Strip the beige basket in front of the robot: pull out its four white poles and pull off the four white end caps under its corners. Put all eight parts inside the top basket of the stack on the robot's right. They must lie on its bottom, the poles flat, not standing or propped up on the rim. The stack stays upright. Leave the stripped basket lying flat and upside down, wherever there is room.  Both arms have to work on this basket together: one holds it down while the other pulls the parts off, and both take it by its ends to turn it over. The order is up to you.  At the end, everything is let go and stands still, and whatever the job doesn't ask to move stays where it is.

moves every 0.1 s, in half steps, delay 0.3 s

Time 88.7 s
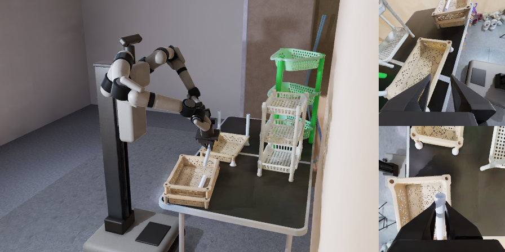C520 R521675632514593533596495473015e429596615 L519683733514557419403524500043e471591810

R462530452472494511490 L496498559479484502500
R463532454474496511490 L507500556478484504500
R472542465481498509490 L528502556479486502505
R480550476486498506490 L537506552479488502505
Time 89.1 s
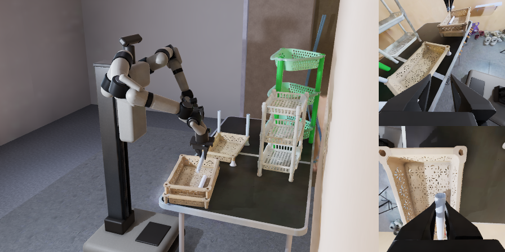C520 R513682621506599513597497477015e428595615 L512680743521541412403520486043e468590811

R493558490493498502490 L547506548477488502500
R493568502 L545506548477488502500
R496558505 L545508548477488502500
R498544506 L545506548477488502500
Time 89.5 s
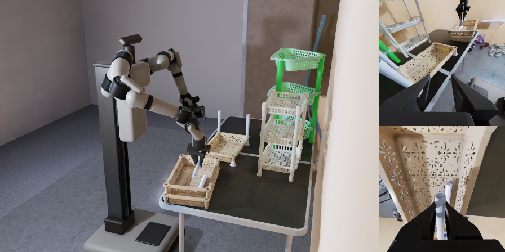C520 R509689614501600500598499479015e428596616 L518681754531528409405515473047e470597812

R501532504 L545506548477488502500
R501530504 L542508549479490502500
R501520504502498499514 L542508549479490502505
R503508503502500499512 L542506549477488502505
